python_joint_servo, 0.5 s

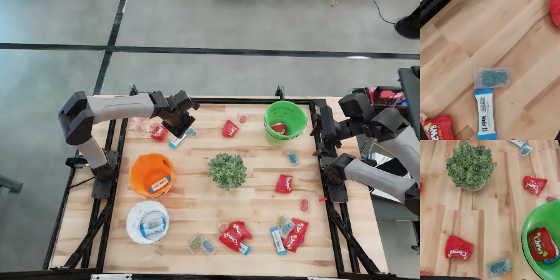R joints -53 41 55 -74 -31 -42, 65 -330 208, 2 67 -74, 100 -2 1, 74. L joints 31 97 68 -44 -5 -19, 159 179 87, 22 -20 -95, -66 -75 1, 49. Camera -305 24 1045, 41 1 -91, 2 -100 -1
right.servo_j([-0.927, 0.717, 0.963, -1.287, -0.540, -0.726])
right.gripper.move(0.074)
left.servo_j([0.538, 1.694, 1.180, -0.769, -0.096, -0.330])
left.gripper.move(0.049)

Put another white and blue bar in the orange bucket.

left.servo_j([0.550, 1.717, 1.134, -0.743, -0.091, -0.331])
left.gripper.move(0.051)
